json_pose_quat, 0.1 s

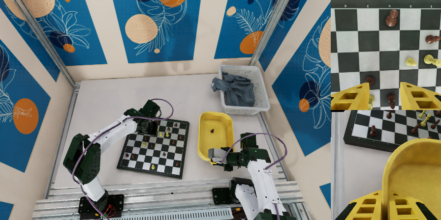R 143 -209 104, 27 70 -67, 96 -15 23, 5. L 316 73 99, 30 -12 -94, -24 -97 5, 29. Camera -138 4 954, 55 -1 -83, -5 -100 -2
{"right": {"position": [0.143, -0.209, 0.104], "rotation": [0.176, -0.663, -0.627, -0.369], "gripper": 0.005}, "left": {"position": [0.316, 0.073, 0.099], "rotation": [0.043, 0.979, -0.115, 0.160], "gripper": 0.029}}

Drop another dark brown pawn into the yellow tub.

{"right": {"gripper": 0.000}, "left": {"position": [0.312, 0.089, 0.098], "rotation": [0.042, 0.977, -0.117, 0.173], "gripper": 0.030}}
